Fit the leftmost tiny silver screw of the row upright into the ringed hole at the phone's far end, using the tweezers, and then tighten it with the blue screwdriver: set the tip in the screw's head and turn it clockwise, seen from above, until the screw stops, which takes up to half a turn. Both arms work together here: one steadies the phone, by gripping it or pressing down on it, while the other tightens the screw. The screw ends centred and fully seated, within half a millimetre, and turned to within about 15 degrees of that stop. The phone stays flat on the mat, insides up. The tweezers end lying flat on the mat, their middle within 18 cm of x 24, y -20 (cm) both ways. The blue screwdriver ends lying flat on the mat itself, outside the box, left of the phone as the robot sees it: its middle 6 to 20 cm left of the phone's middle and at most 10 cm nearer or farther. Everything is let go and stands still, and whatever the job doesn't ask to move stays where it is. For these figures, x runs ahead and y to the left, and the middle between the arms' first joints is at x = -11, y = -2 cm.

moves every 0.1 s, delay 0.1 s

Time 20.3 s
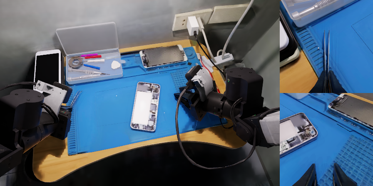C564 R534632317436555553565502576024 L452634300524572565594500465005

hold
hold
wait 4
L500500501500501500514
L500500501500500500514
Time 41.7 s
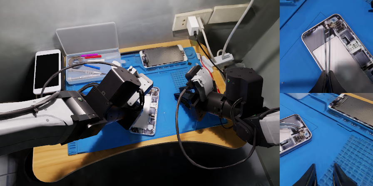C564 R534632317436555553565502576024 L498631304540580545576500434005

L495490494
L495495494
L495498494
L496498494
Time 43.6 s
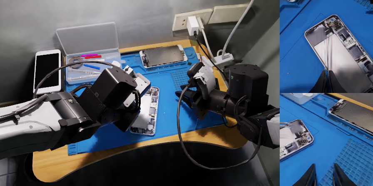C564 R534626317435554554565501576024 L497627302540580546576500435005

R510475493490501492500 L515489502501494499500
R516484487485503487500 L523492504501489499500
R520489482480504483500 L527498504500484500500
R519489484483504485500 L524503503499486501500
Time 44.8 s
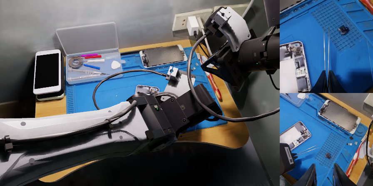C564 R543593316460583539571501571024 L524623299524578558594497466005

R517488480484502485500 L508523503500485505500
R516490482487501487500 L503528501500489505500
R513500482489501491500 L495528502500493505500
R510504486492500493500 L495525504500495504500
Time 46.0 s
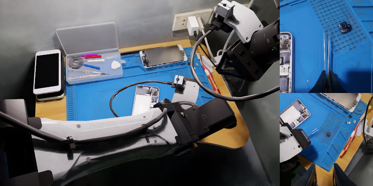C564 R548588310475593525572501569024 L528630299515579560598497480009

L496513503500499504510
L497508503
L499501502
L501497502
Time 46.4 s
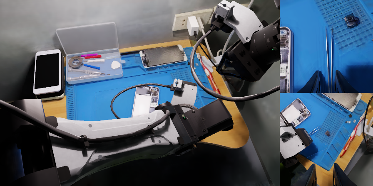C564 R548588310475594525572501569024 L527634299511579560598501480022

L501497501
L501497501
L501496500
L500494500
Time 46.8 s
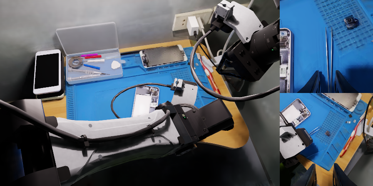C564 R548588310475594525572501569024 L528634299511579560598501480022

L498489500
L497484500
L492479502499505500500
L488472504499508500500
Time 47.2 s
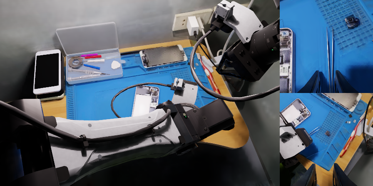C564 R548588310475594525572501569024 L527633299510580560598503480022

L480469507497515500500
L474471508495520500500
L471477508493525501500
L473480507493529501500
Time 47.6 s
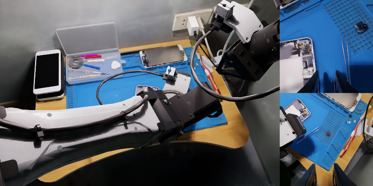C564 R548588310475594525572501569024 L517626303515582555595505468022

L476482504493531500500
L478482502493533500500
L479481502493534500500
L478482501493534500500
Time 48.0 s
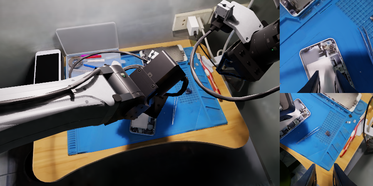C564 R548588310475594525572501569024 L507622308523586546586505449022

L474485500495534503500
L472488499497534504500
L471491500500533506500
L471493502502533507500
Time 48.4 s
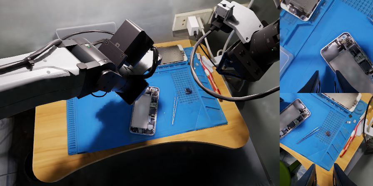C564 R548588310475594525572501569024 L497619313528589536570506429022

L470493504504533508496
L470493505505532508500
L470491507506532508500
L471489508507532507500
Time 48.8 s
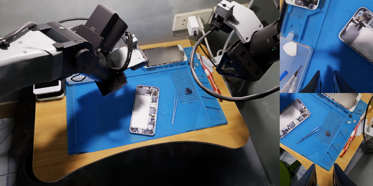C564 R548588310475594525572501569024 L485619318526592530548515414018

L472487509508532506500
L473486511508532506500
L475485512508532506500
L475484513509532506500
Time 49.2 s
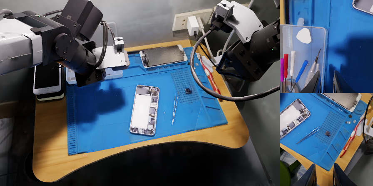C564 R548588310475594525572501569024 L473620324522593528523523405018

L477486514509531505500
L478490513508530505500
L485498513506526503500
L492504512505522501500
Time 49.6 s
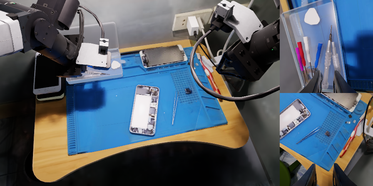C564 R548588310475594525572500569024 L462618330520593530497531405018

L500508509502517499500
L505512507501512498500
L508510506501509496500
L509508507501506495500
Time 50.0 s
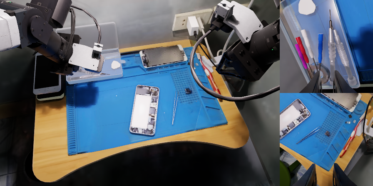C564 R548588310475594525572500569024 L458621333519594529483532407018

L509507506501505494500
L508507505500504494500
L508505503500503494500
L508505502500503494500
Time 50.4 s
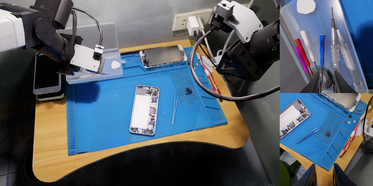C564 R548588310475594525572500569024 L458624335519594529480533408018

L509506502500503494500
L508507501499503494500
L508506499499503494500
L507504498499503494500
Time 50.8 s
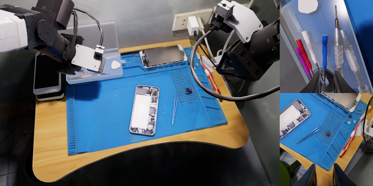C564 R548588310475594525572500569024 L459625336519593530480534408018

L508502497499502494500
L507502496498502494500
L507503495498502495500
L507503495498503495500
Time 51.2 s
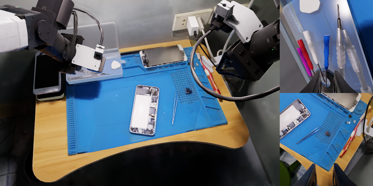C564 R548588310475594525572500569024 L459625337520593531480535408018

L506503495498502496500
L504503496498502497500
L502502497
L501501498
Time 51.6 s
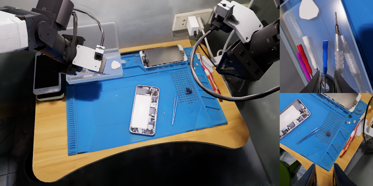C564 R548588310475594525572500569024 L460626336524593529480534408018

hold
hold
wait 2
L500502501500500500494
L501503502500500500494
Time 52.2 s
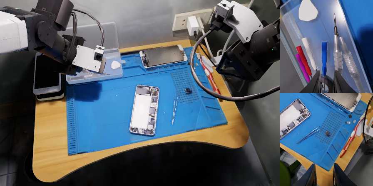C564 R548588310475594525572501569024 L461626336525593529480534408016

L502505503
L503505505
L504503506502500500500
L504502506
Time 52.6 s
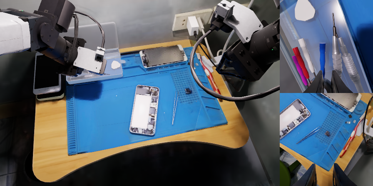C564 R548588310475594525572501569024 L461628336524593527479533408013

L504499506
L502498505
L501499503
L501498503
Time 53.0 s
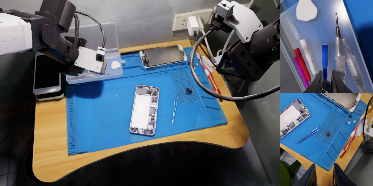C564 R548588310475594525572501569024 L461629337525593529480534408013

L501498502
L501498502
L501498502
L501498502
L501499502
L500499502
L500499501
L501499501
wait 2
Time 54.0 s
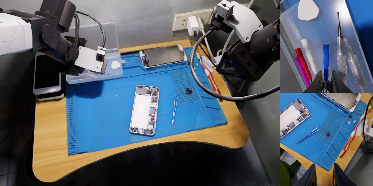C564 R548588310475593525572501569024 L461629337524592529479535408013

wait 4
L500500502
L501501503
L502502503
L502504504
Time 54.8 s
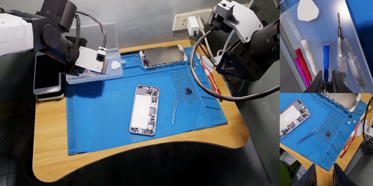C564 R548588310475593525572501569024 L461629338524592529480534408013

L503505504
L503506504
L503505504
L502503503
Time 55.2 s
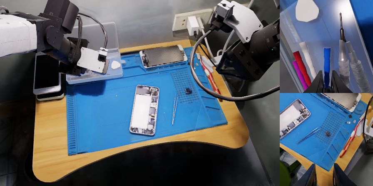C564 R548588310475593525572501569024 L462631338524593529480534408013

L502501503
L501500502
hold
hold
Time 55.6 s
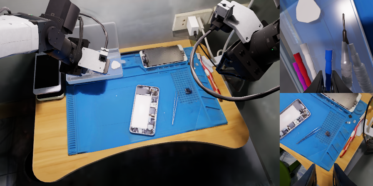C564 R548588310475593525572501569024 L462632339524592530480535408013

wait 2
L500499500
L500499500500501500495
L500499499500501500495
L500499499500501500495
L500499499500501500495
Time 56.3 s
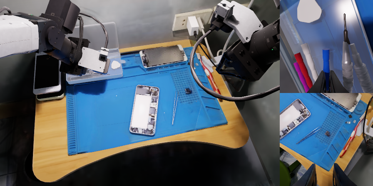C564 R548588310475593525572501569024 L462632339524592530480535408007

L500499499500501500495
L500499499500500500495
L500499499500500500506
hold
hold
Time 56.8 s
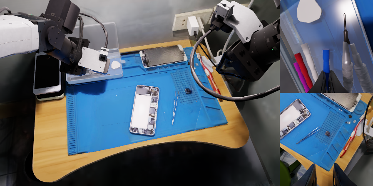C564 R548588310475593525572501569024 L462632339524592530480535408007

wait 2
L499498498
L499497498
L498492497
L497487495
L497477493
L496467492
L499457492501499498500
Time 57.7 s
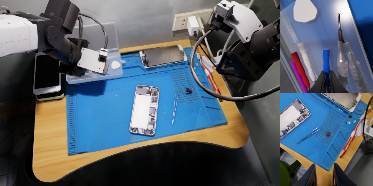C564 R548588310475593525572501569024 L462630337524593527479532408007

L501453492502499496500
L504461487501496491500
L508470482499493487500
L512482478497490481500
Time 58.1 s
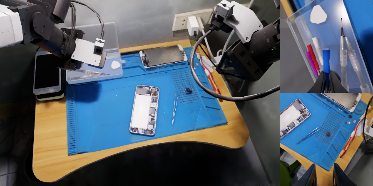C564 R548588310475593525572501569024 L462619336526591531482536409007

L514492475495488478500
L517495476496487475500
L519492481497486473500
R494502501498500501500 L521488484499486471500
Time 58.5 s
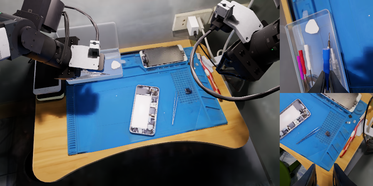C564 R548588310475593525572501569024 L464619327538588530498533406007

R488504501496500502500 L522485487500486470500
R475508502492500503500 L521485488501486471500
R464510503488501504500 L521485489501487473500
R467508502489502504500 L519484494502490477500
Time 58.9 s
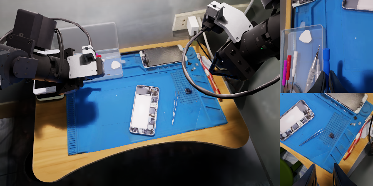C564 R543590311474594520571505570024 L468620320552578534519528406007

R466509500487503505500 L518483496502491479500
R466509498486503505500 L516483496502491479500
R460510499484503505500 L515485493502491479500
R471508497487503504500 L512485495502493483500
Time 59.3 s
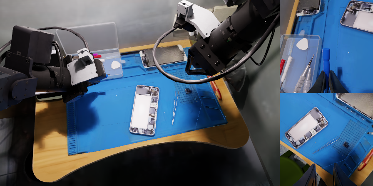C564 R529594313469595508570517569024 L473620316562568540534522409007

R471509495486503504500 L512484497503493483500
R469508496485503504500 L512483496503492483500
R460509498483502505500 L512485492502492481500
R470510496486502504500 L510485495503494485500
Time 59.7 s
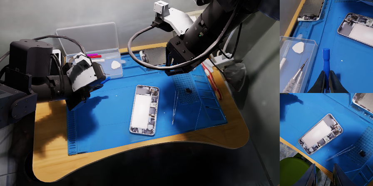C564 R520597313466594498570527566024 L475620313566561543542517411007

R471510494485502503500 L510483497503493484500
R469508494484502504500 L511482496504492483500
R462509497484502504500 L510484493503491482500
R471511494485501503500 L507485497503492485500
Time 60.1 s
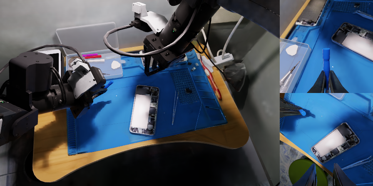C564 R508600314462591487569537562024 L478620310570554546549510413007

R477509492485502502500 L506482502504492486500
R481505492487502502500 L505481503505492487500
R481504494488501502500 L504484501505493488500
R483505493489501501500 L503486500504494489500
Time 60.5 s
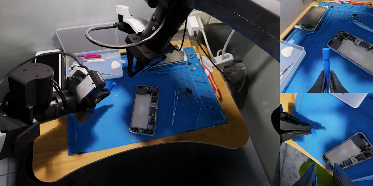C564 R499603315458588479568546557024 L480620308573547550555504416007

R487506492489501500500 L502486502504494490500
R491505492490501500500 L502487502504495492500
R492504493491501500500 L501490502504495493500
R493504493492500500500 L500491501503495494500
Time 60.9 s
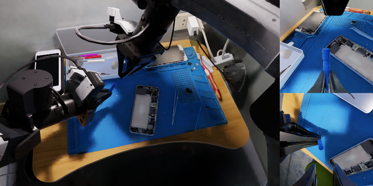C564 R494605314456586473567551554024 L482618307574542553558501418007

R493504494492500499500 L500493501503496494500
R493505493492500499500 L500494500503496494500
R495504493493500499500 L499494501503496495500
R499504492494500499500 L499495501502497496500
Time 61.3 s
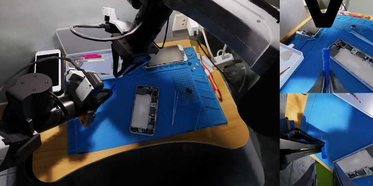C564 R491605315455584470566553552024 L482618306574538555560499420007

R501503493495501498500 L498495502502497497500
R502502494495501498500 L498496502502498498500
R502503494495500498500 L498496502503498498500
R502503494496500498500 L498496502503498498500
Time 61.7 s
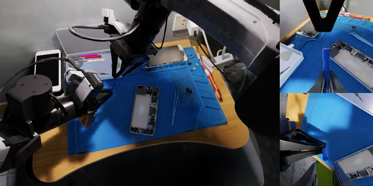C564 R491606314455584469567554551024 L482617306574538556561499420007

R502503495496500499500 L498497501502498498500
R502502496 L499498501
R501502497
R501502498
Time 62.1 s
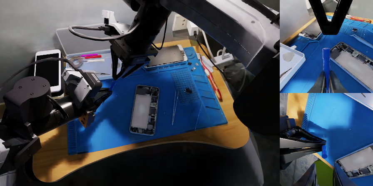C564 R491606313456583467567555550024 L482616307574535558562499421007

R501502499
R501502500 L500502499
L500502499
hold
R501502500
hold
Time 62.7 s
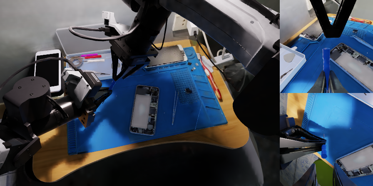C564 R491606313456583466567555549024 L482616307574535558562499422007

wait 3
R499501501
R497502501
R494505500499499500500
R491507500
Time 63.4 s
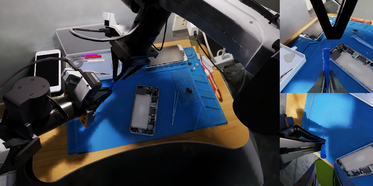C564 R491607312457583465567555549024 L482616307574535558562499422007

R489508499
R489504498
R489500499501499502500
R491502499
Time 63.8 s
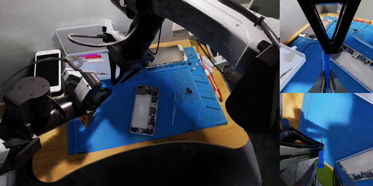C564 R490610312458583463568556548024 L482616307574535558562499422007

R492504499
R492503499
R493503498
R493502499
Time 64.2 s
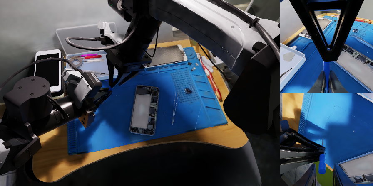C564 R488612311458583462567556548024 L482616307574535558562499422007

R494499500
R495497501
R496497501
R496497500
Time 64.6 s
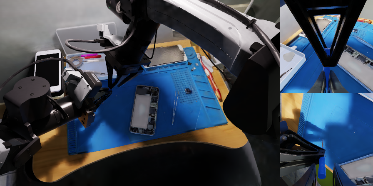C564 R488613311458583462567556548024 L482616307574535558562499422007

R496497500
R497497500
R498497500
R499497500
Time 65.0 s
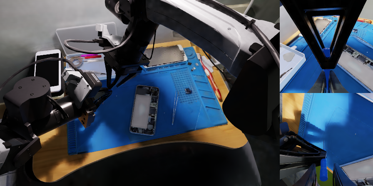C564 R487613311458583463567556548024 L482616307574535558562499422007

R500497500
R500497500
R500497500
R500497500
R500497500
R500497500
R500497500
R500497500
R500497500501500500476
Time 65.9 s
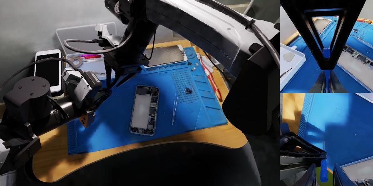C564 R487613311457583463567556548024 L482616307574535558562499422007

R500497500501500500476
R500497500501500500491
R500497500501500500493
R500497500501500500493
R500497500501500500493
R500497500
R500497500
R500497500
R500497500
hold
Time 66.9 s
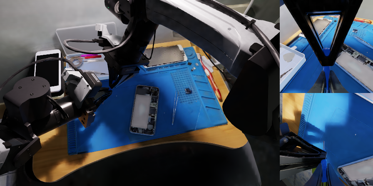C564 R487613311458583463567556549008 L482616307574535558562499422007

hold
hold
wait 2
L500502500500500501517
L500501500500500501517
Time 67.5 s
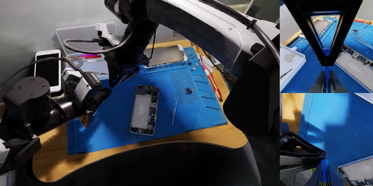C564 R487613311458583464567556549008 L482616307574535558562499422010

L500501500500500500512
R501502501
R502504502 L500498501
R501504502 L500497501
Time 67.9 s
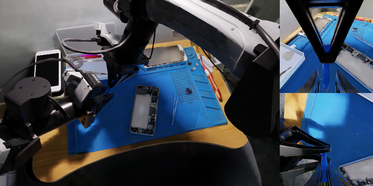C564 R486611310457583464567556550008 L482617306574536557562499422024

R501504502 L500497501
R501504502 L500497501
R501504501 L498497500
R501504501 L496497498
R500504500 L492495494
